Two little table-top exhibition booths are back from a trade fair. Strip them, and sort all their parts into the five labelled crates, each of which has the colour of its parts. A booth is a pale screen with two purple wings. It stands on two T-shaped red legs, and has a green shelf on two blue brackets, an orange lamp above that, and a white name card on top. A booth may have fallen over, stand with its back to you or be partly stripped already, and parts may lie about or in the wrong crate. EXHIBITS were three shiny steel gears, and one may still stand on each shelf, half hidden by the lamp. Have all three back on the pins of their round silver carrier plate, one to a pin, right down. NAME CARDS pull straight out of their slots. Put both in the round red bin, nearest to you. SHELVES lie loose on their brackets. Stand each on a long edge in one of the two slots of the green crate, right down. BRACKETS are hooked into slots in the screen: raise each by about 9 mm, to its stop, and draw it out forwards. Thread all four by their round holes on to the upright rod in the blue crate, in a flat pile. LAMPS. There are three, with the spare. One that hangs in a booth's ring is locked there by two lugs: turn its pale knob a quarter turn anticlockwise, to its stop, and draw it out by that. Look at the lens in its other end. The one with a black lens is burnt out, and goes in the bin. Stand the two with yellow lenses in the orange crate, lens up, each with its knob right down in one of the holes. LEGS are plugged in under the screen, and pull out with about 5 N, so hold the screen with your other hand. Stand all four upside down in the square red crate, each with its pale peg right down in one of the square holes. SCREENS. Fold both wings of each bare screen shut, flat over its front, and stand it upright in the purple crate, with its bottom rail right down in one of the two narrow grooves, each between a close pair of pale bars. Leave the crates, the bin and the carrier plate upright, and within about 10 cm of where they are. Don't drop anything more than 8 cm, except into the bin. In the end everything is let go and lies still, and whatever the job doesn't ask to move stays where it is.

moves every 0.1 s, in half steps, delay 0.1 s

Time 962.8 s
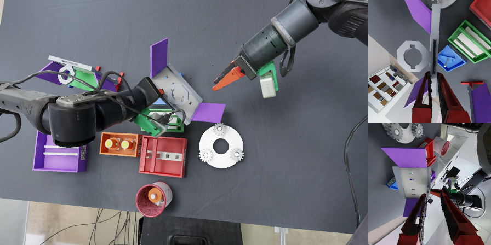C577 R496610288423548459485423438025 L461623289529586541422547458012

R504498500
R503498499
R502498501
L495484482497506505490
L489468465494512510490
R476494504494500501475 L480444442490520520490
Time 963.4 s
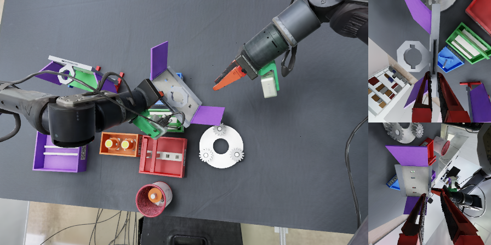C577 R496610288423548459485423438025 L460622284528589536419542459012

R451490507490500505475 L475428432488524526490
R413480511482500510488 L473430419486528529490
R386474515477500514500 L475438413486532529490
R373472517477498514500 L479458425487526525490
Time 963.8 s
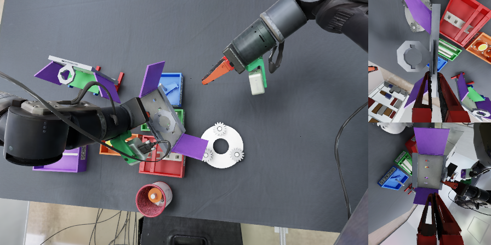C577 R482604291418537456490415449000 L454609266514597518405519473012

R372472515477498514500 L483472444491520518490
R391480511481498512500 L491488473496512510490
R413486506485496509500 L496494491500504504490
R450496501491498504500
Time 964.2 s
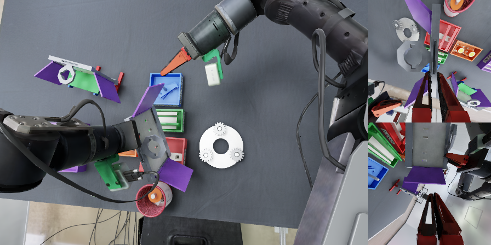C577 R465599294416526452496409458000 L452607260510599514403512479012

R478502498
R493504496
R497504498
R498506499
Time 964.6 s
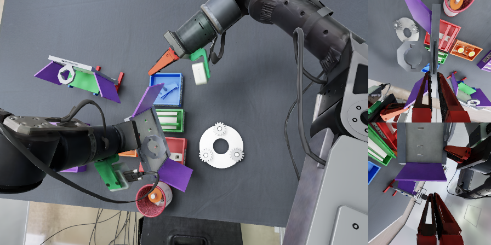C577 R462599294417525451497409460000 L452607261509599514403512479012

R498506499
R498504499
hold
hold
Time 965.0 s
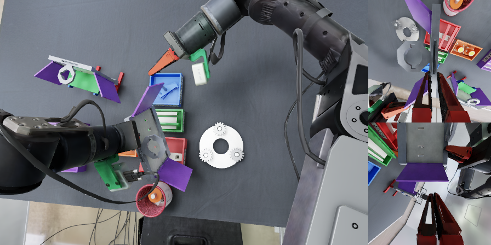C577 R462600294416525451496408460000 L452607261509599514403512479012

hold
R490506486
R478512474503500499500
R479516470
R486512474
R502514471
